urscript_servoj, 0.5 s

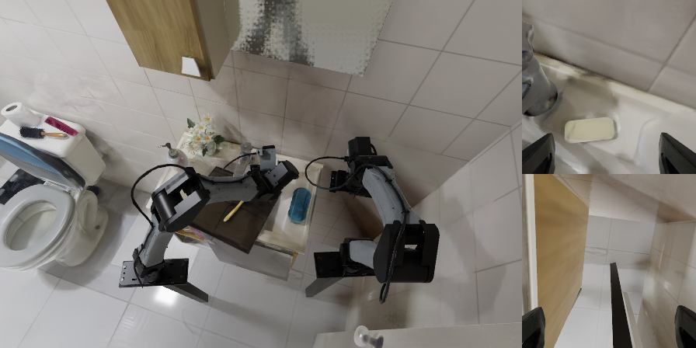R joints -2 69 46 -55 2 9, 225 -324 102, 21 -4 -98, -20 -98 0, 84. L joints -62 123 80 -10 -45 -50, 344 -70 78, 83 -3 -56, 3 -99 10, 70. Camera -170 -29 965, 47 -1 -88, -4 -100 -1
servoj([-0.0354, 1.2094, 0.8076, -0.9622, 0.0337, 0.1635]) # right
rq_move(37) # right
servoj([-1.0740, 2.1407, 1.3926, -0.1768, -0.7940, -0.8742]) # left
rq_move(73) # left

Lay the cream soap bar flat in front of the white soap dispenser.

rq_move(35) # right
servoj([-1.0527, 2.2128, 1.4049, -0.1646, -0.8279, -0.8730]) # left
rq_move(72) # left
